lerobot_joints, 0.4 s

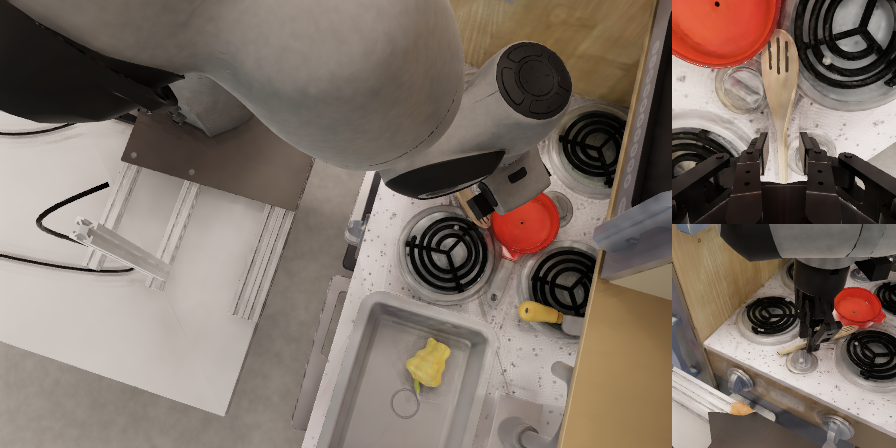R joints -68 25 48 -158 -61 161 34, 327 -11 97, -6 6 -100, -65 -76 0, 28. Camera 261 -302 909, -7 21 -98, 95 31 0
{"j1.pos": -67.9, "j2.pos": 24.9, "j3.pos": 47.9, "j4.pos": -158.3, "j5.pos": -60.9, "j6.pos": 161.3, "j7.pos": 33.9, "grip.pos": 33}

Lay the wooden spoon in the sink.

{"j1.pos": -67.1, "j2.pos": 26.6, "j3.pos": 47.1, "j4.pos": -156.5, "j5.pos": -61.6, "j6.pos": 159.9, "j7.pos": 34.1, "grip.pos": 0}
